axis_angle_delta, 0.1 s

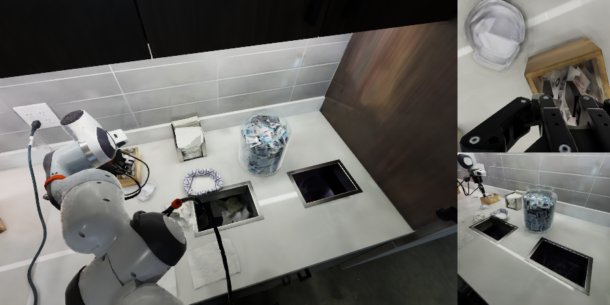R 710 323 87, 6 -9 -99, 35 93 -6, 20. Camera 143 -2 855, 60 -13 -79, -20 -98 0

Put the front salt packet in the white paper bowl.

position: 0.4 0.0 0.1; rotation: -0.79 -0.62 -0.01 0.9; gripper: 2.1
